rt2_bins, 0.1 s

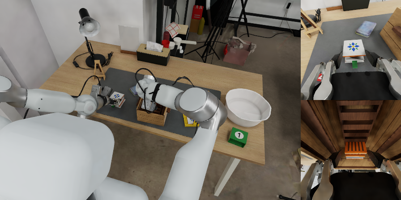R 686 -6 70, 57 1 -82, -2 100 0, 78. L 640 238 55, 74 -7 -67, -10 -99 0, 66. Camera -74 -188 968, 63 18 -75, 28 -96 0

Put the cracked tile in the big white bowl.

0 128 129 127 128 129 129 159 127 129 125 128 117 128 192
